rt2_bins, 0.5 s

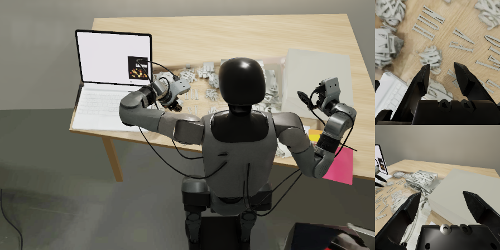R 231 -283 182, 88 37 -28, 37 -93 -5, 82. L 288 175 31, 28 -32 -90, -85 -51 -8, 43. Camera -601 159 1236, 55 -2 -83, -3 -100 0

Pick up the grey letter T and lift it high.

0 128 128 128 128 128 128 0 93 143 126 102 115 194 206
